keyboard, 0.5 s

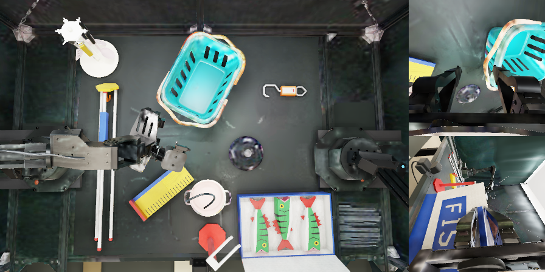R 243 680 -353, -87 -2 50, 0 -100 -4, 15. L -108 712 73, 29 91 29, 30 -38 88, 46. Camera 888, 1 100 9, 100 -1 0

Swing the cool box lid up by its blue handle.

R> x3 L> a20 r10 w30 i6 q18 l9
